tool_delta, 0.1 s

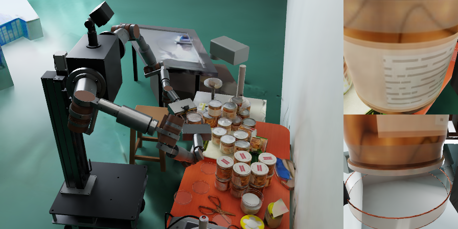R 121 1081 1518, -2 5 100, -100 -1 -2, 68. L 106 1132 1602, 45 17 -87, -89 0 -46, 71. Camera 1330, 0 56 83, 100 0 0

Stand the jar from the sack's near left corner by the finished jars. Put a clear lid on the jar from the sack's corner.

R502500501500499500499 L500500500500500500487
